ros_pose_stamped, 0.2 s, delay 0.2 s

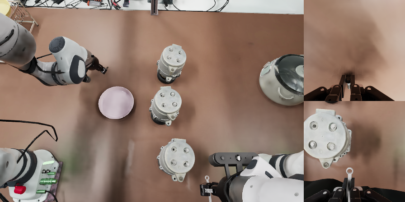R -53 -173 250, 1 13 -99, 2 -99 -13, 7. L 515 289 13, 29 -22 -93, 60 80 0, 13. Camera -2 20 838, 37 -1 -93, 2 -100 2
right_pose: {position: {x: -0.0533, y: -0.1734, z: 0.2501}, orientation: {x: -0.998, y: -0.010, z: -0.006, w: 0.067}}
right_gripper: {position: 0.0074}
left_pose: {position: {x: 0.5154, y: 0.2892, z: 0.0130}, orientation: {x: 0.311, y: 0.932, z: -0.060, w: 0.176}}
left_gripper: {position: 0.0133}

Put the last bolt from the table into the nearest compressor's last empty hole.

right_pose: {position: {x: -0.0532, y: -0.1735, z: 0.2502}, orientation: {x: -0.998, y: -0.010, z: -0.006, w: 0.067}}
right_gripper: {position: 0.0000}
left_pose: {position: {x: 0.5081, y: 0.2774, z: 0.0556}, orientation: {x: 0.364, y: 0.912, z: -0.060, w: 0.177}}
left_gripper: {position: 0.0004}
